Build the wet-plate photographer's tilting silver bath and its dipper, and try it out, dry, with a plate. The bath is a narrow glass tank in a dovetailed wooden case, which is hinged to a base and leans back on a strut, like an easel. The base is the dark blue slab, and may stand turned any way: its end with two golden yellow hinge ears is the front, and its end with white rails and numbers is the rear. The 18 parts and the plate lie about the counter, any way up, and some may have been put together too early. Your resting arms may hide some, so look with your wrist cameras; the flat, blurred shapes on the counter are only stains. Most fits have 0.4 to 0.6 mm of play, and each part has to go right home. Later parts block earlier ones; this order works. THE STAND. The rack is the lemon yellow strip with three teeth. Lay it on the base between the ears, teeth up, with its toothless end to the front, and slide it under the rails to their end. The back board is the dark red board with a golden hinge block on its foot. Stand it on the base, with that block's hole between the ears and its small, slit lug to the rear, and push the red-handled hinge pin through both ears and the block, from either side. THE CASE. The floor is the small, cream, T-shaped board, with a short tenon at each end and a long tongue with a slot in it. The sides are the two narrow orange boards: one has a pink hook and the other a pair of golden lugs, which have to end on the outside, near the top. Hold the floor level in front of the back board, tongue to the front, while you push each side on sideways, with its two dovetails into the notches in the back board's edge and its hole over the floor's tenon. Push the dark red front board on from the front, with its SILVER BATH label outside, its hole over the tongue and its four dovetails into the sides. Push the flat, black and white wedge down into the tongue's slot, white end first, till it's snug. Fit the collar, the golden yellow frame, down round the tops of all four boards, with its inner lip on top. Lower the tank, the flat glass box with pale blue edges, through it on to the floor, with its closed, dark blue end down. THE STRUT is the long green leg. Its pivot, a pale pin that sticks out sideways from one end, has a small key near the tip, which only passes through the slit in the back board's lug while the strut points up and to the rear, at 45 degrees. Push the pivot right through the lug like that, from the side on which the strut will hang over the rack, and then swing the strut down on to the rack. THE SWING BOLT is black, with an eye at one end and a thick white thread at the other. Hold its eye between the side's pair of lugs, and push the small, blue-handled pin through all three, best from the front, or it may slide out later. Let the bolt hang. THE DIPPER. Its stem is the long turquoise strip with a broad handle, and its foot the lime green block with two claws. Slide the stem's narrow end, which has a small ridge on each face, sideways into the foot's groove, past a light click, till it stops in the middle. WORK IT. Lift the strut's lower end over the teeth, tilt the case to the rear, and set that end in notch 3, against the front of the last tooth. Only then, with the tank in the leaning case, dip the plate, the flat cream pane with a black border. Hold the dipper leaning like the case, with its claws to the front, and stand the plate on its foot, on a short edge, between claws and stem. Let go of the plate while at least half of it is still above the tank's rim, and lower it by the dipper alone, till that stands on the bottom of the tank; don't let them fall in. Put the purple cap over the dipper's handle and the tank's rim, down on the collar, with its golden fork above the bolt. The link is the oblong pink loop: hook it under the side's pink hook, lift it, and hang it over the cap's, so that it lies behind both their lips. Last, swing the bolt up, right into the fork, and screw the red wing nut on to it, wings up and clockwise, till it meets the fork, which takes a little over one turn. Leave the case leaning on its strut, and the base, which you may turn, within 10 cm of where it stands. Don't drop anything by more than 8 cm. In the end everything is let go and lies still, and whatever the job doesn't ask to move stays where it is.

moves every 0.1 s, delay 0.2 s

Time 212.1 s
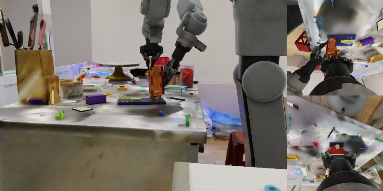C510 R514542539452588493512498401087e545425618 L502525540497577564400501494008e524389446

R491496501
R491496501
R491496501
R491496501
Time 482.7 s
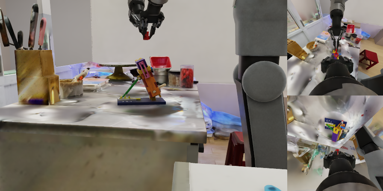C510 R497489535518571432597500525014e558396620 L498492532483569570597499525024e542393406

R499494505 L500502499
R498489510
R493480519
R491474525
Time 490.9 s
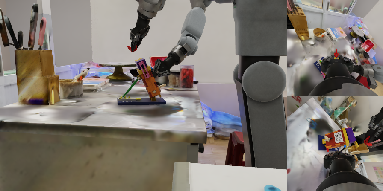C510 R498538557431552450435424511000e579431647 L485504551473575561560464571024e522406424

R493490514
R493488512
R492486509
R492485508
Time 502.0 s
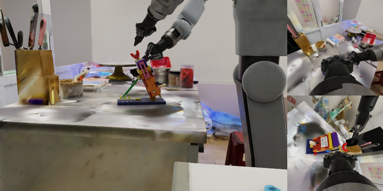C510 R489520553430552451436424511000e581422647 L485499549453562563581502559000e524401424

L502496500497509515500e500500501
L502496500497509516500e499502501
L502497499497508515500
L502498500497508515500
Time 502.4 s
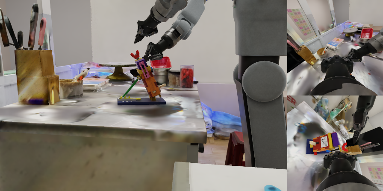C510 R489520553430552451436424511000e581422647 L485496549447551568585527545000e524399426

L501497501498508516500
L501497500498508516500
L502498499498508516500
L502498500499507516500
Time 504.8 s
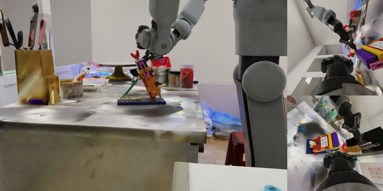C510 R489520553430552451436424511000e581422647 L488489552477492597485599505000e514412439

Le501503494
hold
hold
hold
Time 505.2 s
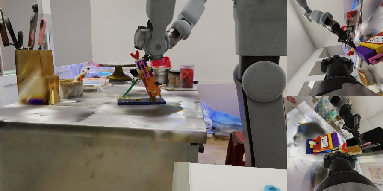C510 R489520553430552451436424511000e581422647 L487489552478492597483598504000e514413440

L500500501499503507500
L501500501498507514500
L498502500496508517500
L497502499496507517500e500502498
L497500500496508518500e501503495
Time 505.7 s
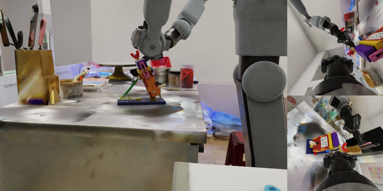C510 R489520553430552451436424511000e581422647 L488490553490493599465594503000e514413441

L495500499497507517500
L496500500496507517500
L498501501496508517500
L497500500496509517500e500497502
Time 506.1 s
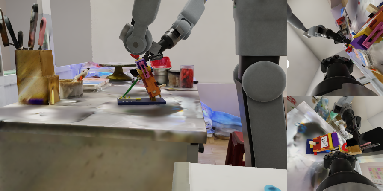C510 R489520553430552451436424511000e581422647 L489490553503497600444583504000e514412442

L497502500495509517500e501497500
L494499500496508517500
L497499501496509516500
L498501500495509516500
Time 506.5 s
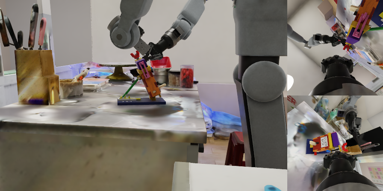C510 R489520553430552451436424511000e581422647 L489491553515504599429570508000e514410445

L497502500495509517500e502493504
L497501500495509516500e502494501
L495499500495509516500
L497500501495510516500
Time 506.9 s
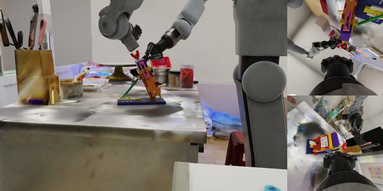C510 R489520553430552451436424511000e581422647 L489492553528518594415551515000e514407449

L498501501495510516500e502492505
L498502500495510515500e502494501
L496499501495509515500
L497500502495510516500
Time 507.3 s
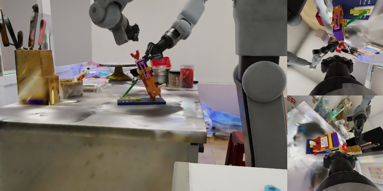C510 R489520553430552451436424511000e581422647 L490494553536531588410535524000e515404452

L498501501494511515500e503492505
L497503499494510514500e502494501
L496499502495510514500
L498500502494511515500
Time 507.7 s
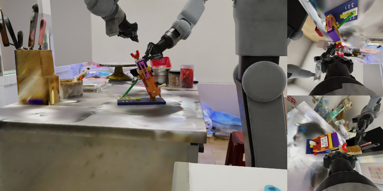C510 R489520553430552451436424511000e581422647 L490495553541546579409519536000e517400455

L498501501494511515500e504492505
L498503499494511514500e502496499
L498501502495511513500
L498501503494511513500
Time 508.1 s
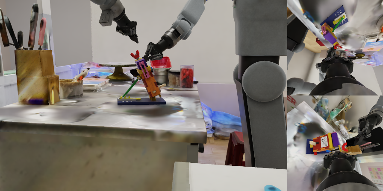C510 R489520553430552451436424511000e581422647 L490497552542562567414504550000e518396459

L498501502494512514500e504493507
L498503499493512514500e503495501
L499500502494511512500
L499501503494511513500
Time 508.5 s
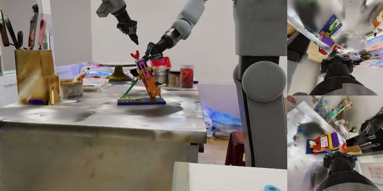C510 R489520553430552451436424511000e581422647 L490499552539576552424494565000e520393463

L499502502494512513500e504493508
L500504499493512512500e502497503
L501503502494512512500
L503506503495510510500
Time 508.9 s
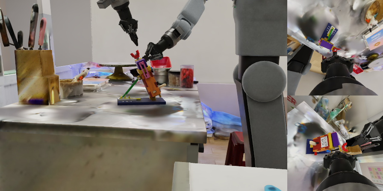C510 R489520553430552451436424511000e581422647 L489501552530588536440488579000e522390467

L505507503497507506500e498503499
L504507500498504503500e492510488
L504504501
L504504501
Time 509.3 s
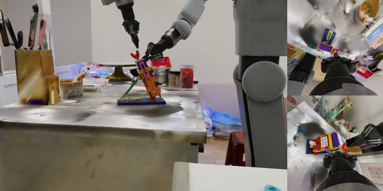C510 R489520553430552451436424511000e581422647 L490504552525592530449487585000e522390468

L503506499e493510488
L503506499e492513485
L505505500
L505503500
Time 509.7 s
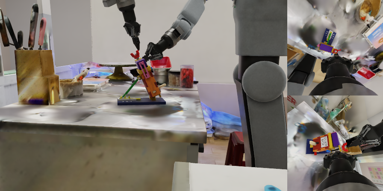C510 R489520553430552451436424511000e581422647 L491506552525592530449487585000e520393464

L502502500
Le497506494
Le497506494
hold
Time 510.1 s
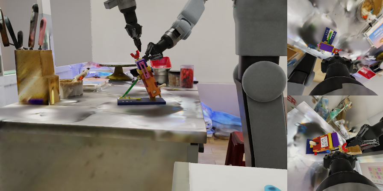C510 R489520553430552451436424511000e581422647 L492507552525592529449487585000e519395462

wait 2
L499499497
L499499495
L500499494500499500500
L500501493e496508486
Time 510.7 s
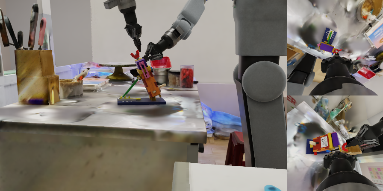C510 R489520553430552451436424511000e581422647 L492506552525592530449486585000e518396460

L499502492e495511485
L501502495
L501502496
L499502495
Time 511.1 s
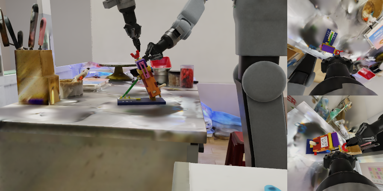C510 R489520553430552451436424511000e581422647 L492507549525592530448486584000e518398456

L498502494
L497504494e496510491
L496505495e495512491
L496503497
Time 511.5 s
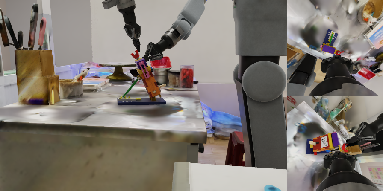C510 R489520553430552451436424511000e581422647 L491507547525592530449486585000e517398455

L495502497
L494503497
L494503497
L492504497
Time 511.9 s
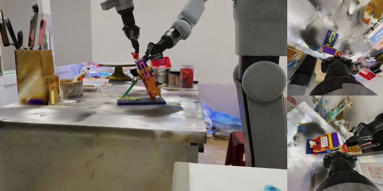C510 R489520553430552451436424511000e581422647 L490509546525592530448486585000e516401453

L491504498e496511497
L500500500500500500500
L500500500500500500500
hold
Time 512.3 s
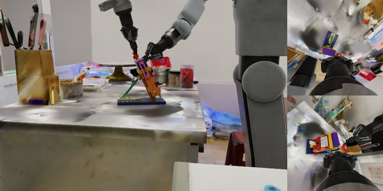C510 R489520553430552451436424511000e581422647 L488509546526592530449486585000e515403453

L498501500
hold
hold
hold
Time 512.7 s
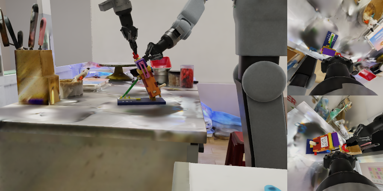C510 R489520553430552451436424511000e581422647 L488509546525592530449486585000e515404453

L500503499
L500505500
L500504501
L497503500
L495503499
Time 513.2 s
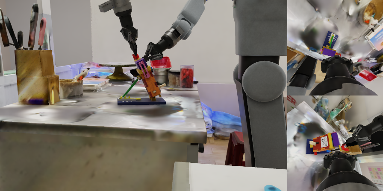C510 R489520553430552451436424511000e581422647 L488511546525592530449487585000e515404453

L494503499
L494503499e497509498
L494503500e496510498
L494502501
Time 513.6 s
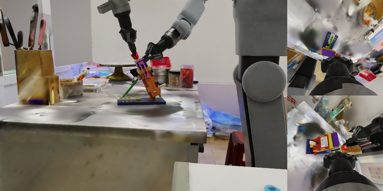C510 R489520553430552451436424511000e581422647 L486512546525592529449487585000e514406453

L493502502
L494502503
L496502503
L496501504
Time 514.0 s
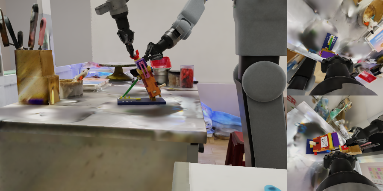C510 R489520553430552451436424511000e581422647 L484513546525592530449487585000e513409454

L496501505
L496501505e497510501
L497501505e497510500
L497501506
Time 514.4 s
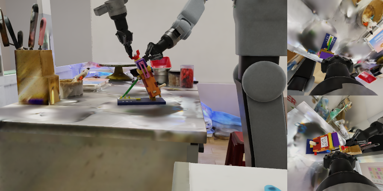C510 R489520553430552451436424511000e581422647 L483514548525592529450487585000e513410456

L496500505
L498500506
L499499507
L500499507
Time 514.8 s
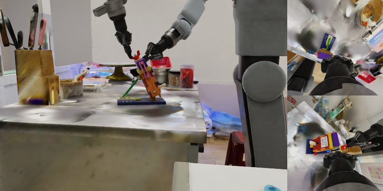C510 R489520553430552451436424511000e581422647 L482514550525592530449487585000e512412457

L500499506
L501499506e498507500
L502498506e498507500
L503498506
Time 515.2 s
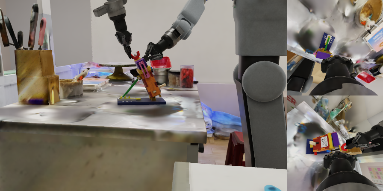C510 R489520553430552451436424511000e581422647 L482514552525592529449487585000e512413459

L502498504
L502498504
L504497505
L505497505
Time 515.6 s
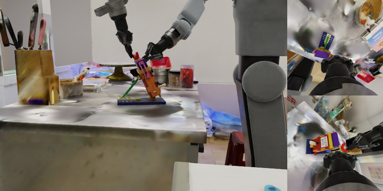C510 R489520553430552451436424511000e581422647 L483513554525592530449487585000e511414459

L505497505
L506497503
L506496503e499503495
L506496503e499504495
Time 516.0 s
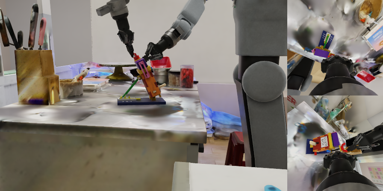C510 R489520553430552451436424511000e581422647 L484513555525592529449487585000e511414459

L506498501
L506498499
L505498499
L505497499
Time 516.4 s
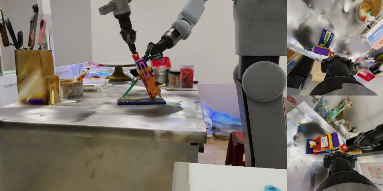C510 R489520553430552451436424511000e581422647 L487512556526592530449487585000e511414458

L506497498
L505497498
L505498497
L505498496
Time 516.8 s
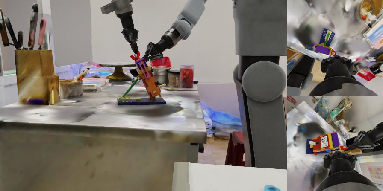C510 R489520553430552451436424511000e581422647 L489511555525592530449487585000e512413456

L504498496
L503499496e500503492
L503500495e500504491
L504500497
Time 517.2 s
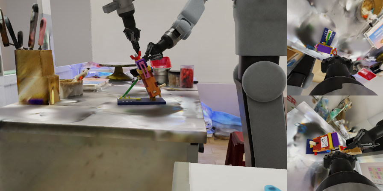C510 R489520553430552451436424511000e581422647 L490510554525592530449486585000e512412454

L503500498
L501500497
L501500496
L501500496
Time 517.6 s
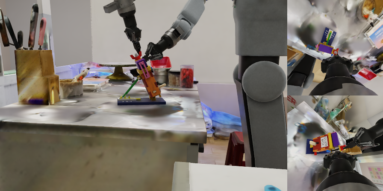C510 R489520553430552451436424511000e581422647 L492510553526592530449486585000e512413452

L501500496
L500500496
L500501496
L500501496
